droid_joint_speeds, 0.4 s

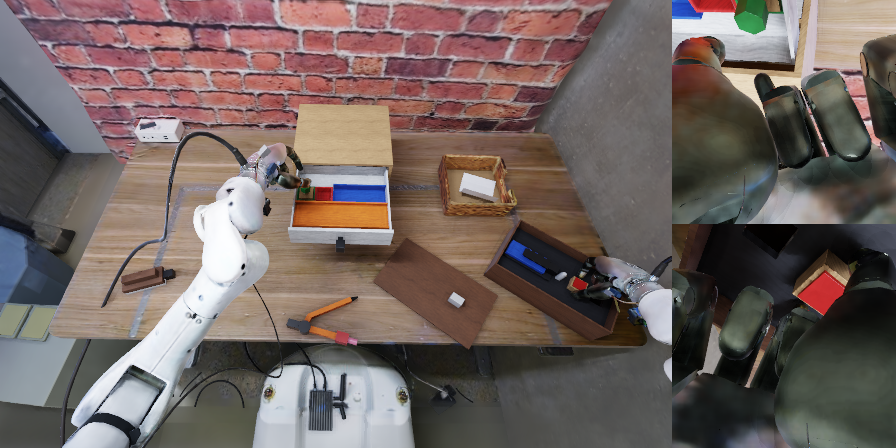R joints -89 -66 19 -94 -15 -17 18, 450 -604 59, 21 27 -94, -79 61 0, 49, tips 39 -132 243, 40 -192 243, 32 -140 150, 53 -143 143, 67 -149 120. L joints 33 23 33 -119 54 60 -45, 636 82 251, 31 -56 -77, 87 48 0, 33, tips -8 144 239, -7 188 237, 4 149 142, 22 154 133, 41 162 118. Camera 148 3 833, 52 0 -85, 1 -100 0

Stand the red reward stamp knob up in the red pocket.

[0.01, 0.01, -0.01, -0.01, -0.01, -0.02, 0.00, 1.00, 0.006, -0.021, -0.007, 0.005, 0.022, -0.006, 0.000, 0.000, 0.000, 0.000, 0.000, 0.000, 0.000, 0.000, 0.000, 0.00, 0.00, 0.00, 0.00, 0.00, 0.00, 0.00, 0.62, 0.000, 0.000, 0.000, 0.000, 0.000, 0.000, 0.000, 0.000, 0.000, 0.000, 0.000, 0.000, 0.000, 0.000, 0.000]
